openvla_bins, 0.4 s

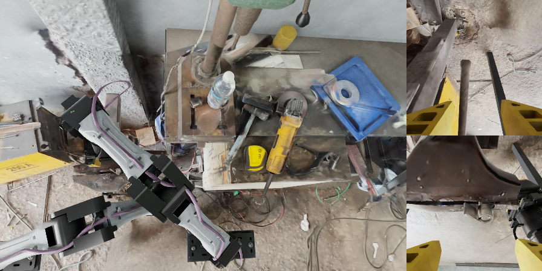R -273 80 741, -12 57 82, 98 -5 17, 63. L -192 244 937, -32 25 91, 5 97 -25, 40. Camera 807, 13 -25 -96

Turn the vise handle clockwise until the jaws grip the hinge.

128 127 129 126 128 129 173 128 128 129 128 128 128 107
